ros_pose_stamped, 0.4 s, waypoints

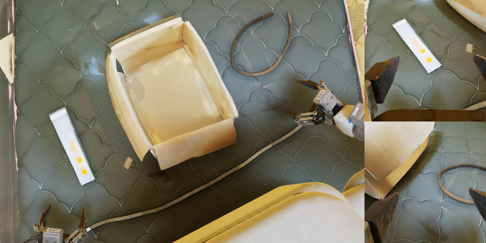R 264 -349 196, 74 37 -56, 49 -87 7, 85. L 260 322 190, 70 -43 -57, -56 -83 -5, 86. Camera 145 43 1332, 16 -8 -98, -45 -89 0
right_pose: {position: {x: 0.2638, y: -0.3491, z: 0.1956}, orientation: {x: -0.849, y: -0.242, z: -0.461, w: 0.088}}
right_gripper: {position: 0.0851}
left_pose: {position: {x: 0.2605, y: 0.3220, z: 0.1901}, orientation: {x: 0.845, y: -0.270, z: 0.448, w: 0.113}}
left_gripper: {position: 0.0862}

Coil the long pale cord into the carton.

right_pose: {position: {x: 0.2330, y: -0.3908, z: 0.1578}, orientation: {x: -0.798, y: -0.373, z: -0.461, w: 0.108}}
right_gripper: {position: 0.0700}
left_pose: {position: {x: 0.2101, y: 0.3206, z: 0.1352}, orientation: {x: 0.788, y: -0.432, z: 0.410, w: 0.158}}
left_gripper: {position: 0.0702}
